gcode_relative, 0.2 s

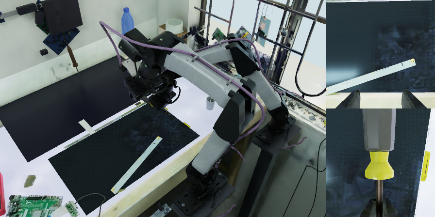R 378 86 66, 34 -6 -94, 12 -99 11, 5. L 271 262 295, 45 1 -89, 0 -100 -1, 33. Camera -308 659 870, 56 -49 -67, -66 -75 0

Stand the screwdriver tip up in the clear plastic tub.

T1 G91 G1 X10.1 Y-22.7 Z9.3 A-5.1 B3.0 C5.1 S0.0
T2 G91 G1 X0.0 Y0.0 Z0.0 A0.0 B0.0 C0.0 S34.2
